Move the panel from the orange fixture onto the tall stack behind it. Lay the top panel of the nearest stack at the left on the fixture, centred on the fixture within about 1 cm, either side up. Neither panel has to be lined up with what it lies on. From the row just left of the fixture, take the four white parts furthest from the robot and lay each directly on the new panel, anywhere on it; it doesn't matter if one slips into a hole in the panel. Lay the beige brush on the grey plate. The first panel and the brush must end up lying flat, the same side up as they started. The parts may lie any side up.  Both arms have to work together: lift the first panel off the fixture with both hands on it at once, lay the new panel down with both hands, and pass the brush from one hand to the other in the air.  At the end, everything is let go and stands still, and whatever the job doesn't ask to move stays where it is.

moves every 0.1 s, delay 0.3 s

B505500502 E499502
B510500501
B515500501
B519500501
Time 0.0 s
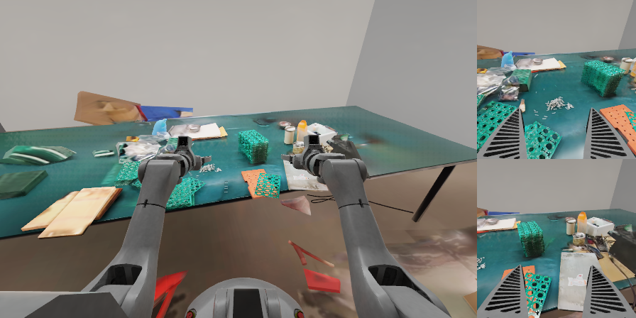C530 R564611441501541591600500499119e551594284 L449613441500542591600501499119e437594285 E500530

B521500500
B522500500
B522500500
B522500500
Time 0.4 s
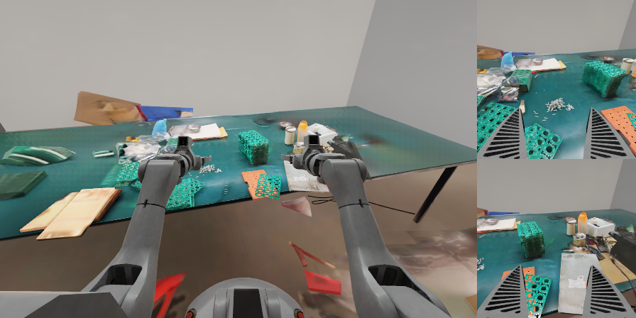C530 R563603442502541591600500498119e550586285 L449605443501542591600501499119e436586286 E500530

B522500500
B522500500
B522500500
B521500500
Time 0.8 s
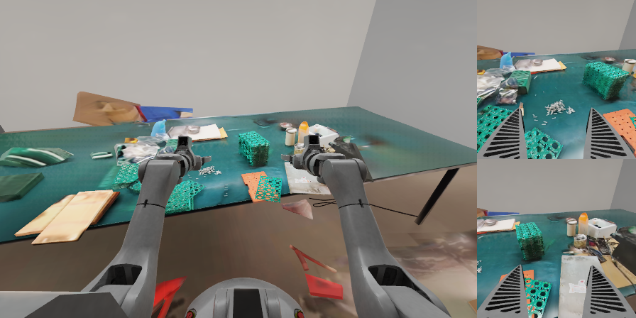C530 R566607441503541591600500496119e549590284 L451609444503542591600501497119e435590288 E500530

B521500500
B521500500
B522500500
B522500500
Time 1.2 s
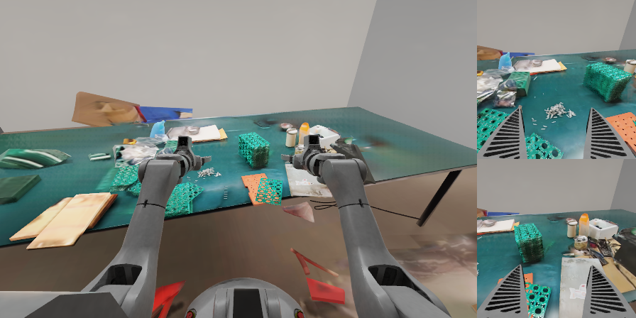C530 R567608442501541591600500499119e554592285 L452610442500542591600501499119e440592286 E500530

B522500500
B522500500
B522500500
B522500500
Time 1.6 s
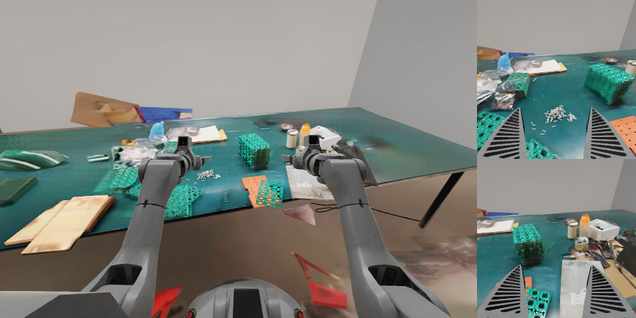C529 R565603448501541591600500498119e552586290 L451605448500542591600501499119e438586291 E500530

B522500500
B522500500
B521500500
B521500500
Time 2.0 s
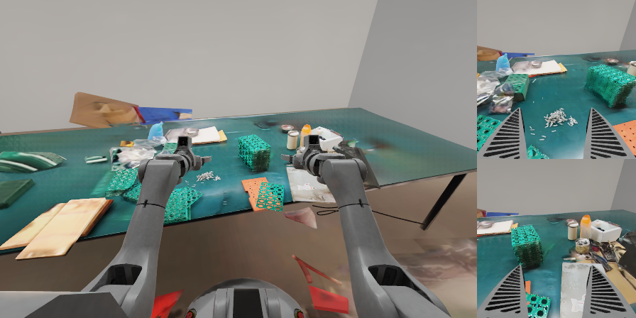C530 R567610439501541591600500499119e555593282 L453612439500542591600501500119e441594282 E500530

B521500500
B521500500
B522500500
B522501500
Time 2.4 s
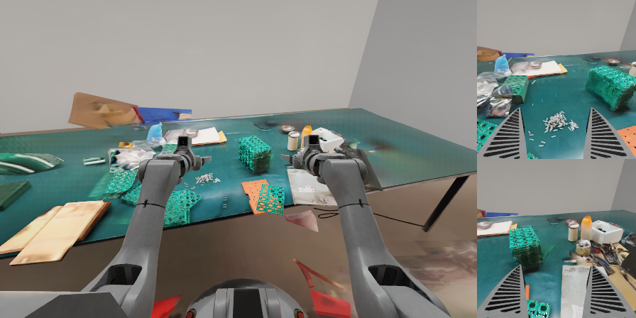C530 R566607444501541591600500499119e554591287 L452609444500542591600501499119e440591287 E500530

B522501500
B522500500
B522500500
B522500500
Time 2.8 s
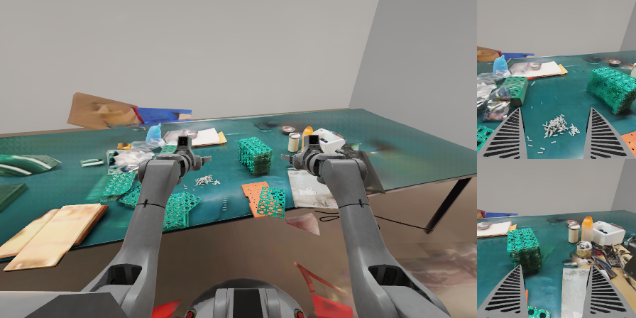C530 R564606444501541591600500499119e552590286 L450608444500542591600501499119e438590287 E500530

B522500500
B522500500
B522501500
B522501500
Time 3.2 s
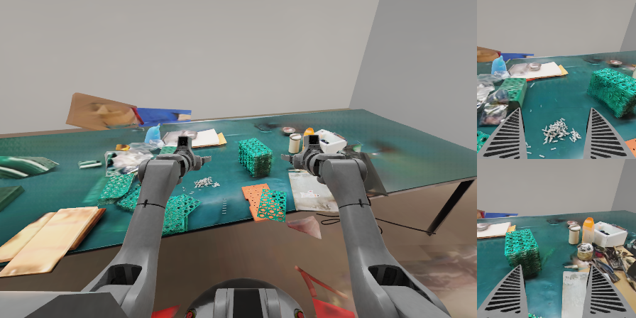C530 R565609444501541591600500499119e552592287 L451611444500542591600501499119e439592287 E500530

B521501500
B521501500
B521501500
B522501500
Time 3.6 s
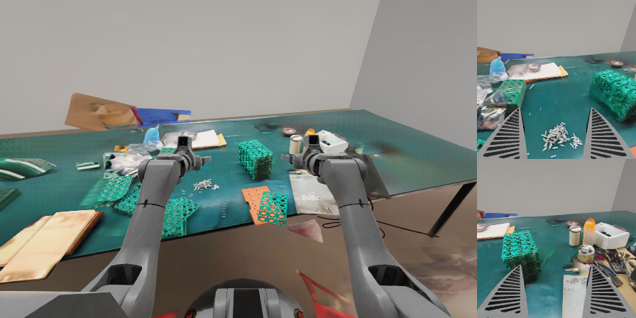C530 R566609442501541591600500499119e553592285 L451611442500542591600501499119e439592285 E500530

B522501500
B522501500
B522501500
B522501500
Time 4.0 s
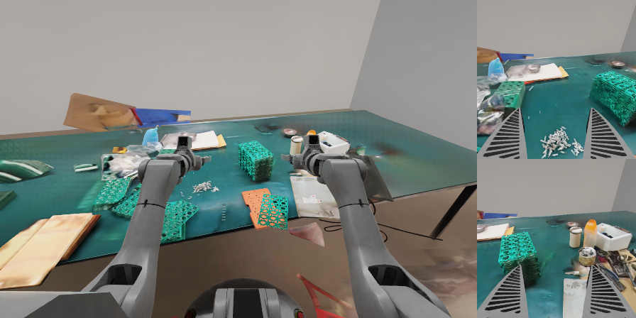C530 R563611443501541591600500499119e551595285 L449613442500542591600501500119e437595286 E500530

B522501500
B522501500
B522501500
B521501500
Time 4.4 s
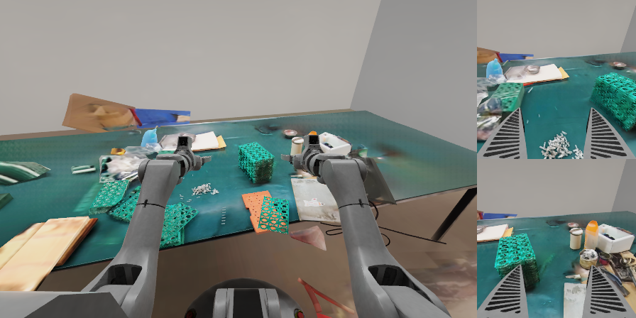C530 R569605445501541591600500499119e557588287 L455607444500542591600501500119e443588288 E500530

B521501500
B521501500
B521501500
B522501500
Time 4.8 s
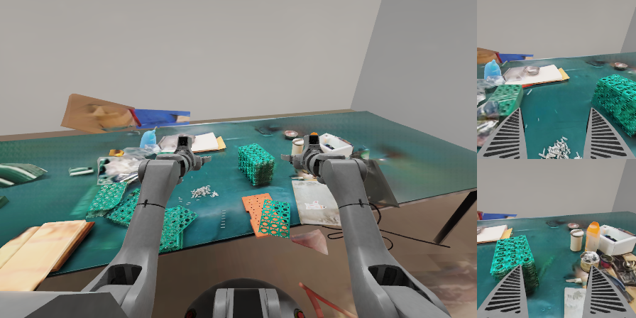C530 R564610447501541591600500499119e552593290 L450612447500542591600501499119e438593290 E500530

B522501500
B522501500
B522501500
B522501500
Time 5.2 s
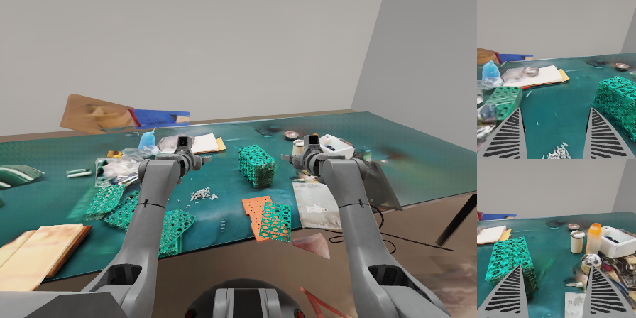C530 R565606444501541591600500499119e553590286 L451608443500542591600501500119e439590286 E500530

B522501500
B522501500
B522501500
B522501500
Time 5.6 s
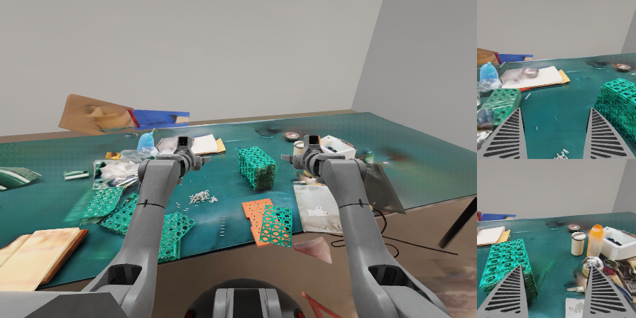C531 R561616440501541591600500498119e547599282 L446618440500542591600501499119e434599283 E500530

B521501500
B521501500
B521501500
B522501500
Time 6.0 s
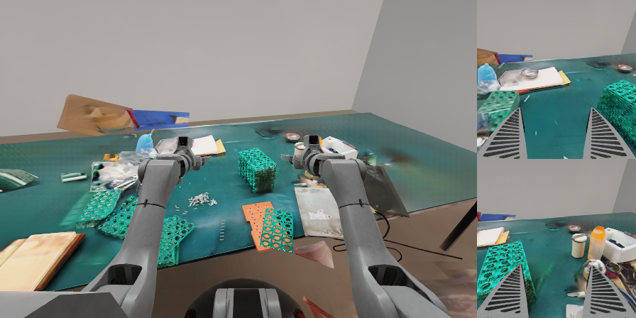C530 R564608443502541591600500498119e550592286 L450611444501542591600501498119e437592287 E500530

B522501500
B522501500
B522501500
B522501500
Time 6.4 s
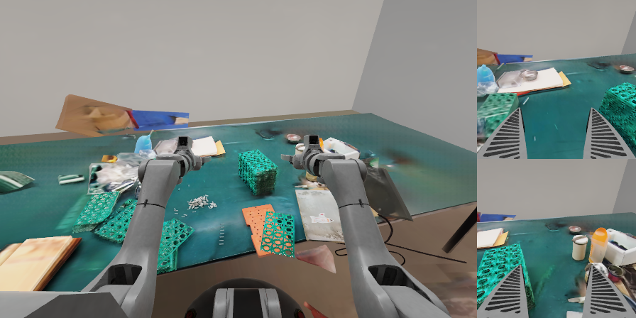C530 R565612442502541591600500498119e551596285 L451614443501542591600501499119e438596286 E500530

B522501500
B522501500
B522501500
B521501500
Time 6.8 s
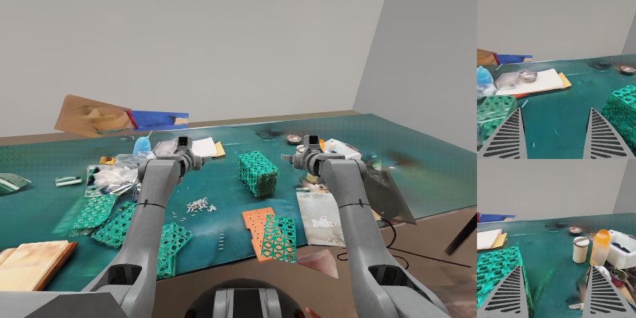C530 R563607444501541591600500499119e551590287 L448609443500542591600501500119e437590286 E500530

B521501500
B521501500
B521501500
B522501500
